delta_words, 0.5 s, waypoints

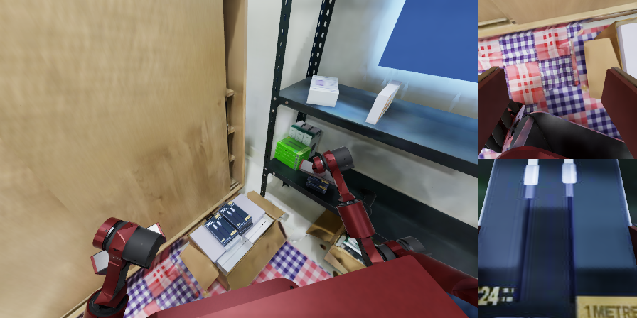R 374 633 631, 40 73 55, 81 0 -59, 84. L -303 615 273, -20 94 28, 82 0 57, 59. Base. Head -14 40. Camera 1087, 0 64 77, 100 0 0

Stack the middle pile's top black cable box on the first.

R right 1 down 12 tipaway 0 close 8 L right 0 open 1 B500500500 E500500
